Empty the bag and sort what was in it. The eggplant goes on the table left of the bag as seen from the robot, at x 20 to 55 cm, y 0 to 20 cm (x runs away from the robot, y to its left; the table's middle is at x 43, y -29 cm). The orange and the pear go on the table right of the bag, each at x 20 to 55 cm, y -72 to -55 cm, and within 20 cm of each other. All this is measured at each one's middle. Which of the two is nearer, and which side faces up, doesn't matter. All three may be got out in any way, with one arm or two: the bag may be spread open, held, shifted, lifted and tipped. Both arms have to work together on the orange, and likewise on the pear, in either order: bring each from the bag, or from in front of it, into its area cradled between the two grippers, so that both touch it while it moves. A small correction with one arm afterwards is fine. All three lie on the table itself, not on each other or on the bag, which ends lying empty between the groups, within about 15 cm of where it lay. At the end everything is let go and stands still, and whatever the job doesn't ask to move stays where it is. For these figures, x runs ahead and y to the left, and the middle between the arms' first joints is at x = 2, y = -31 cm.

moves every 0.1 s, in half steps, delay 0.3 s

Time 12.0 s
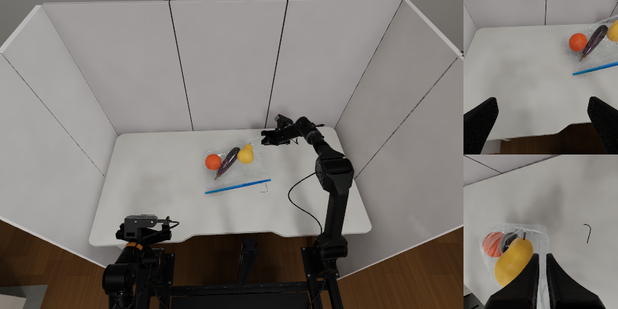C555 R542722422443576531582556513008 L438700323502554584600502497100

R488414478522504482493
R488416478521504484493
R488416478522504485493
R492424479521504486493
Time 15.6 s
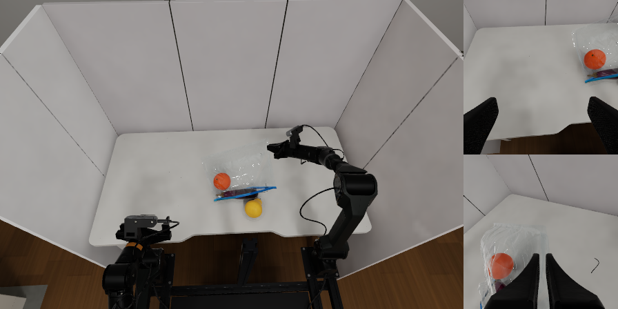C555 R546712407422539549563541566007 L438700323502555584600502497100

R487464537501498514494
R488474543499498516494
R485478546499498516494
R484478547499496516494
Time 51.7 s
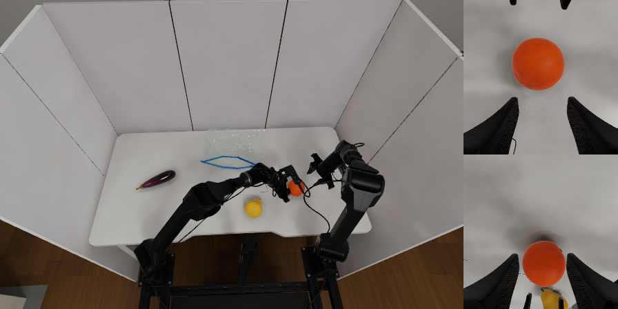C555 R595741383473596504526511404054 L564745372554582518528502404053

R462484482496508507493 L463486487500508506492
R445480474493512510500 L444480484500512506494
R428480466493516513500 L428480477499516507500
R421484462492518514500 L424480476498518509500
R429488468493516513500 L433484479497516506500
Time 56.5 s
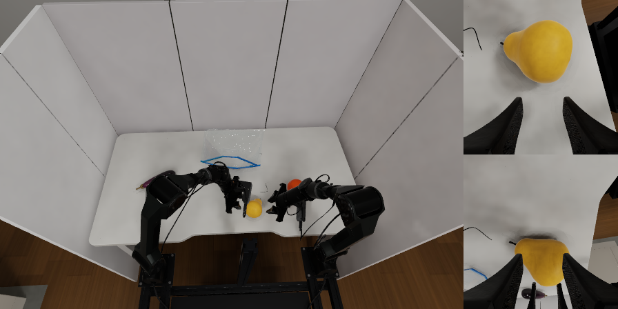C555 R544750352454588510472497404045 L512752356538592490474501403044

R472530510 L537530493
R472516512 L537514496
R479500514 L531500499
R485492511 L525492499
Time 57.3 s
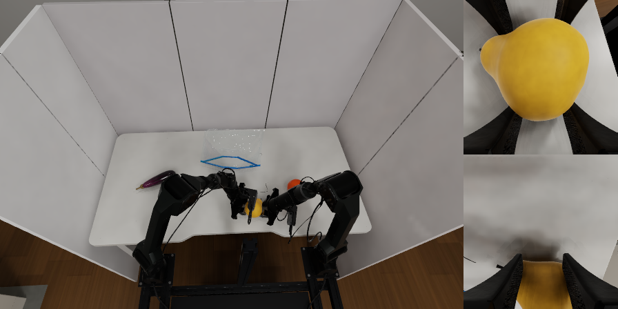C555 R539759353456589510470496405045 L518762355537592491473502404044

R540446501500486503500 L574440487498490496500
R558458499499482501500 L593450485500484494500
R550472499499484501500 L584464485500486494500
R555482499500482500500 L590476482500484494500
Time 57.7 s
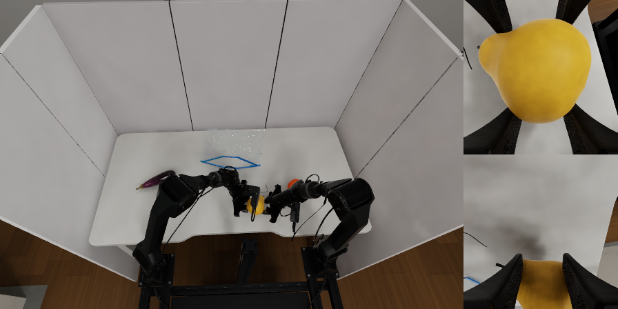C555 R542752354457589511473498404045 L521755355537593492475501403044

R562488500500480500500 L598482482500482492500
R571488500500478500500 L608484483500480492500
R575490498500476500500 L613484484501480490500
R576490500501476499500 L613484484502480491500
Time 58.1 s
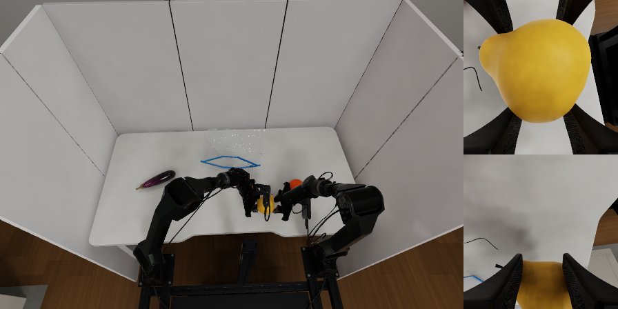C555 R552749353456590506480497402045 L531751354537593494482501402044

R575492496500476500500 L611484483502480491500
R575494493497476500500 L612484481501480490500
R576496491496474502500 L611484480501480490500
R572498490496476502500 L608484480501480490500
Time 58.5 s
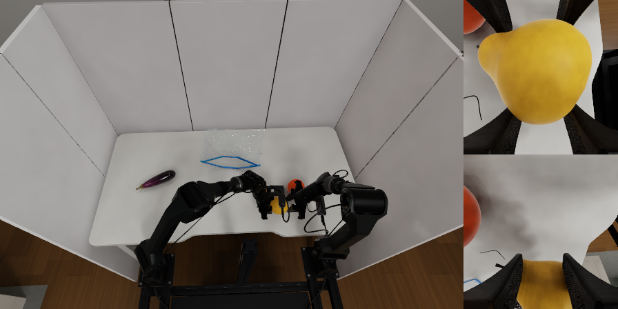C555 R567748354458591503490499401045 L546751352539592499493501400044

R570508489496476502500 L605492480502482491500
R569520487494476500500 L603502480502482491500
R549534488493482502500 L583518484502486491500
R531544487493486505500 L562530486502490491500
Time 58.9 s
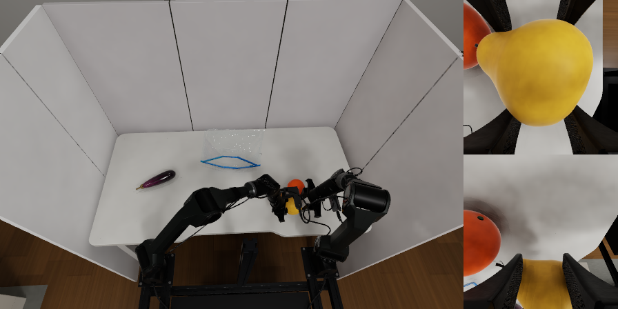C555 R581747355459591500500500400045 L561752351540592503504501400044

R514546488495492506500 L538532491502496491500
R507546493496494504500 L525530496505498491500
R506534497497496503505 L518518501507500490506
R507526498499498501505 L511512500505500491506
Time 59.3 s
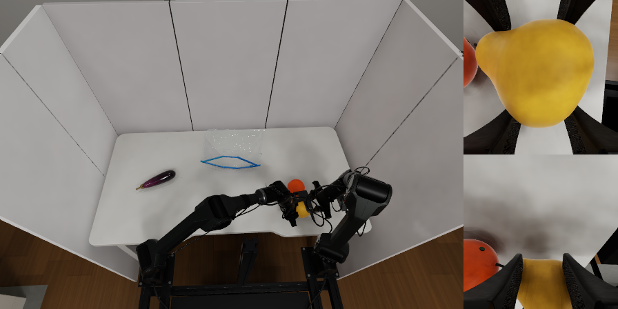C555 R590753354460591495509498400045 L570758348539592505512501401044

R508514500499500501509 L504504498504500493508
R513510501499500501506 L500498497503500494505
R514504502 L498492496
R517500505 L497488497
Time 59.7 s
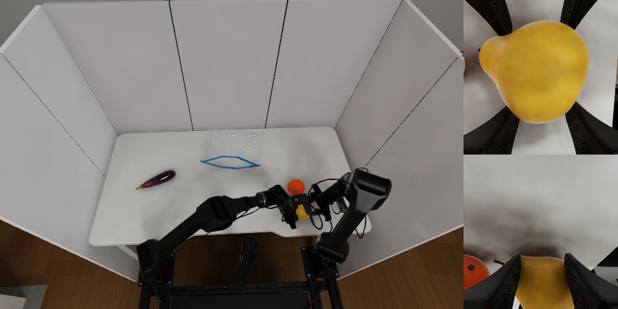C555 R591758353459591493512497401050 L571762348541591507513502401050

R519490503 L494480497
R520482502501500501500 L493474499
R521466501506498500500 L490458499
R524448503511498500500 L487444502
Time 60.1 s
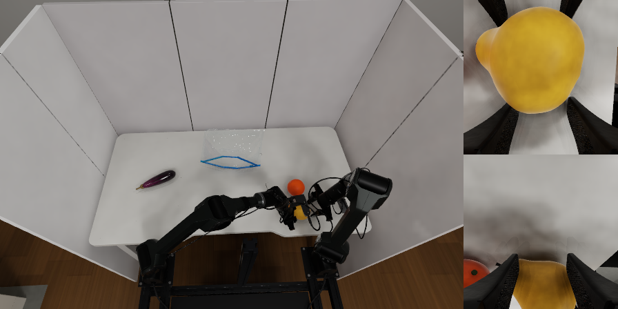C555 R592758354458591494510498401054 L569762347541591507513502401053

R524436503517496499500 L486434501
R524434503518496501500 L486432501
R517446502517496499500 L486446498
R514458502513496501500 L487462496
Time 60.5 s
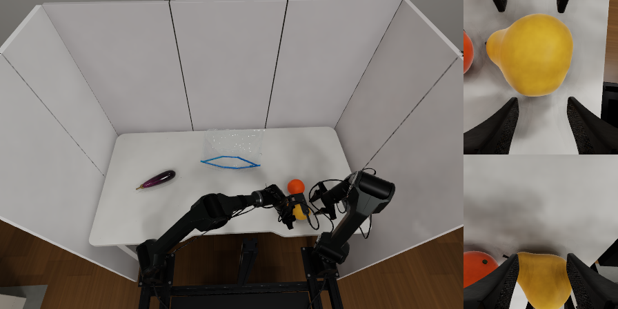C555 R595753354458591498509501400054 L567756347543590508513502401053

R509474502507498498500 L491482498
R506486503 L493494499
R504492501 L496498499
R504494501
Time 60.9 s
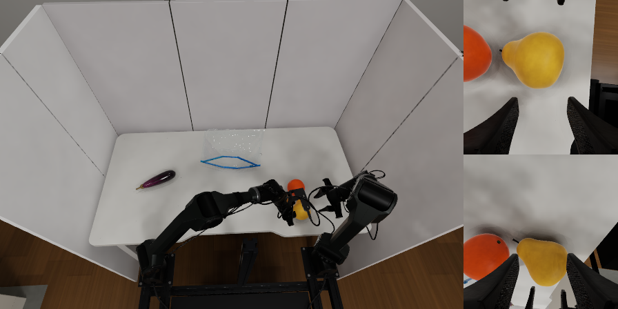C555 R598745354458591505510510401054 L565747347544589508513503401053

R504494501
R504496501
R504496501
R504496501
R504496501
R504496501
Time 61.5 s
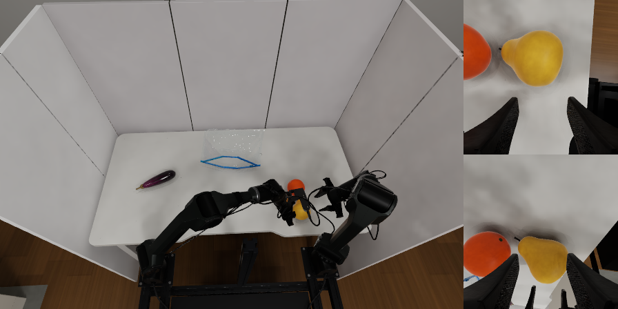C555 R598744354458591505510511401054 L565747347543590508513502401053

R504496501
R503496500
hold
hold
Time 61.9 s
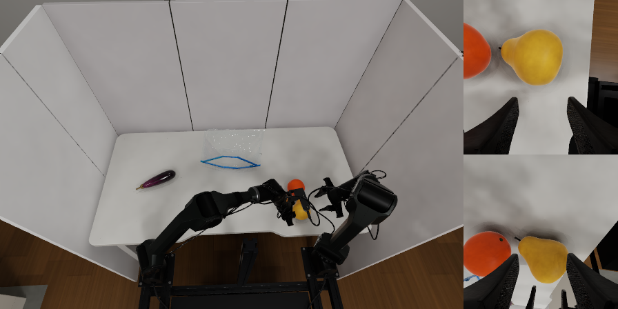C555 R598744355458591506510511401054 L565747347543590508512502401053

hold
hold
R504492501504500501515 L496490502500500500515
R506486503507500501515 L492482500500500500515
R509472508516498501514 L473468500500498500514
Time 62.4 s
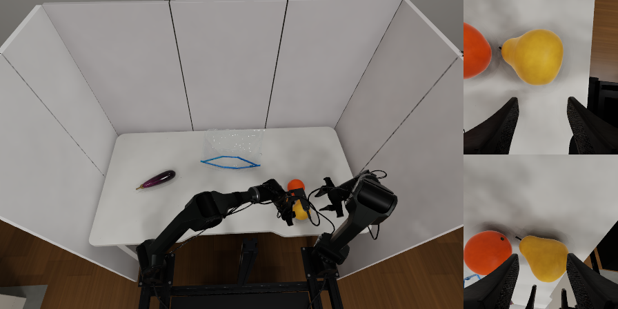C555 R598744355458591506510511401054 L565747347543590508513503401053

R510464512521498501507 L457460499500498500507
R512458516526498502509 L438460500499494501509
R512458519528500502506 L428460502499492501506
R508464518524500503500 L438468503500492500500
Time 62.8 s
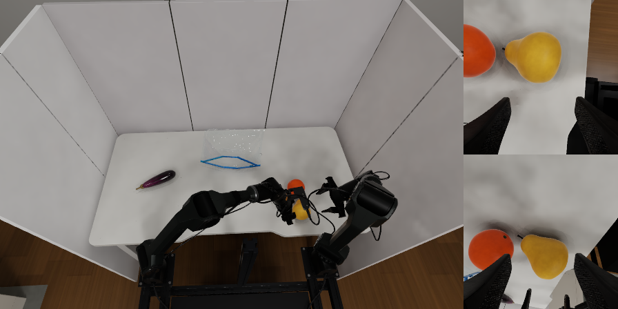C555 R600741355458590510511515402073 L563742346544590508513503401072

R506470520523500502506 L438474503501490499506
R506474520520500502506 L431478501501488499506
R508476521520500502500 L428482502501488499500
R508476521520498502506 L427480503501486499505
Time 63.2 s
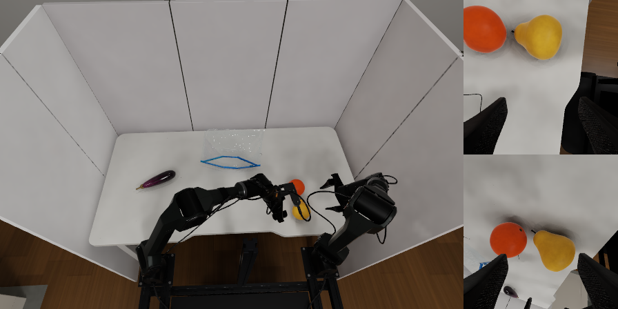C555 R602735356458588522510528405080 L552735346542590509517502401080

R508476521520498502505 L428482504501486499505
R506476520520500502500 L434484504501488499500
R504482517516500501500 L453490503501492499500
R503484514513500501500 L462492503501492499500
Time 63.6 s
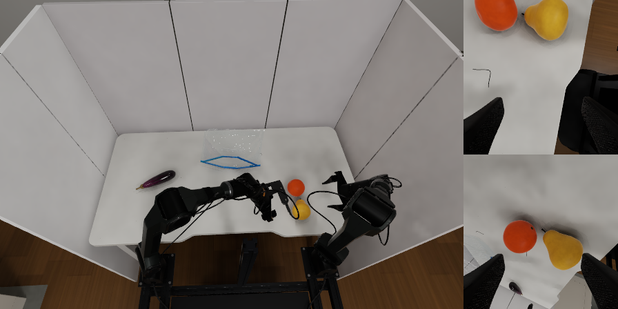C555 R604731359458585531511538408089 L538730346541590513524503403089

R502488513510500501500 L468494503501492499500
R502488513510500501500 L468496503501494499500
R502488513510500501500 L472498504501494499500
R503490511510500501500 L478500504
